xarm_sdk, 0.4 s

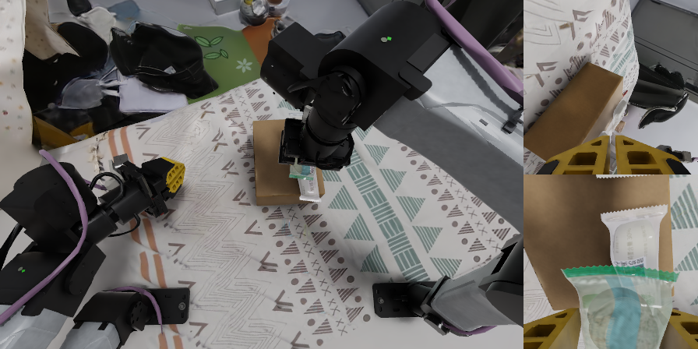R 280 -37 172, 2 4 -100, -13 -99 -4, 47. L 276 207 151, 69 -56 -45, 55 1 84, 3. Camera 138 48 551, 29 -1 -96, -2 -100 1
right.set_servo_cartesian([280.2, -37.3, 171.8, -177.7, -1.0, -7.7])
right.set_gripper_position(421)
left.set_servo_cartesian([275.5, 207.4, 151.2, 118.3, 18.4, 60.6])
left.set_gripper_position(30)

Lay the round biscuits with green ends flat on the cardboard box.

right.set_servo_cartesian([266.3, 19.7, 142.2, -178.4, -0.8, 1.4])
right.set_gripper_position(401)
left.set_servo_cartesian([275.5, 207.5, 151.2, 118.2, 18.3, 60.6])
left.set_gripper_position(32)
